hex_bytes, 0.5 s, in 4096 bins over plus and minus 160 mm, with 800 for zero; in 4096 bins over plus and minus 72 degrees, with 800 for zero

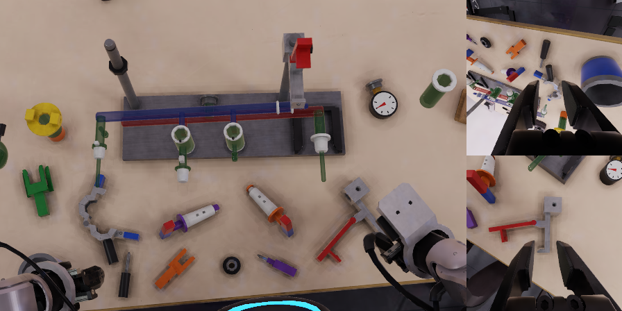R 213 872 149, -32 84 43, 79 -1 61, 31. L -192 842 80, 27 92 28, -94 32 -14, 31. Camera 927, 0 96 28, 100 0 0

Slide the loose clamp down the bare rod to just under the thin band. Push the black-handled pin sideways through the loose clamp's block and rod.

8027FF803800800800A178F374F8FB71E82A980A0B
